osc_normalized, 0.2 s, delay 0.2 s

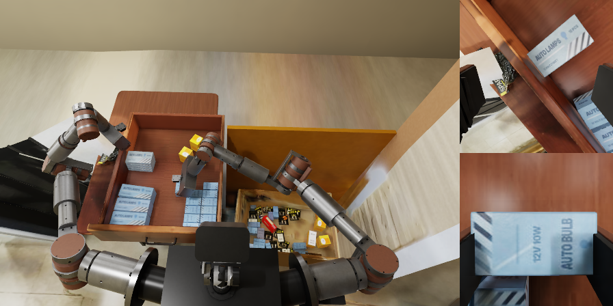R 369 191 52, 0 40 -92, 100 1 0, 58. L 479 423 226, 30 -1 -95, -62 -76 -18, 72. Camera -147 -5 1121, 54 0 -84, 2 -100 2

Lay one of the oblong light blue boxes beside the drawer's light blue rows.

[0.002, -0.001, -0.039, 0.003, -0.003, 0.000, -0.57, 0.000, 0.000, 0.000, 0.000, 0.000, 0.000, -0.98]
